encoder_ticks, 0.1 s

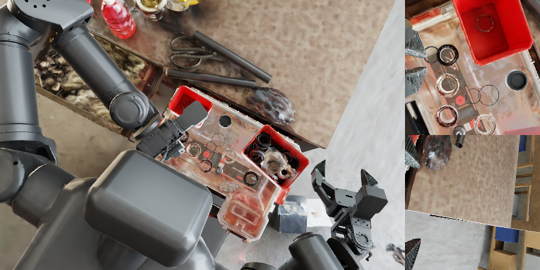R joints 19 -8 -28 -153 17 71 58, 378 -342 183, 78 21 -58, 27 -96 2, 95. L joints 87 140 55 -143 142 0 70, 205 71 74, 10 -4 -99, -37 -93 0, 15. Camera 148 -50 1061, 12 7 -99, 50 -87 0
2260,1953,1730,311,2240,2857,2706,95,3033,3644,2669,419,3665,2046,2850,15

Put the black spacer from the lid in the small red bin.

2260,1953,1730,311,2240,2857,2706,95,3055,3654,2651,440,3638,2038,2841,16
